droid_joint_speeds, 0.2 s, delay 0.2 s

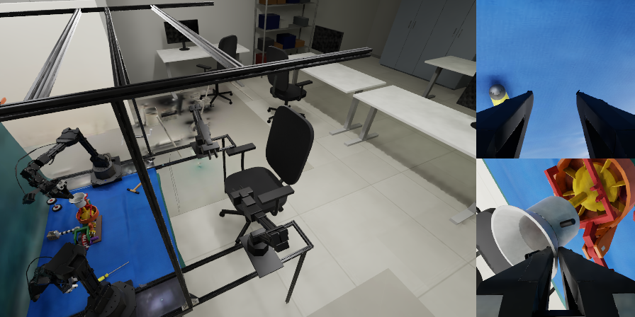R joints -27 15 -18 36 93 7, 93 -31 288, -53 25 -81, 67 -46 -58, 2. L joints 53 -9 54 -32 48 -27, 122 266 67, -32 -30 -90, 23 -94 23, 32. Camera -346 1033 1182, -32 -70 -63, -91 42 0

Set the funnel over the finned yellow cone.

[-0.01, -0.01, 0.08, 0.01, -0.05, -0.05, 1.00, 0.04, -0.05, 0.06, 0.06, 0.09, -0.02, 0.50]
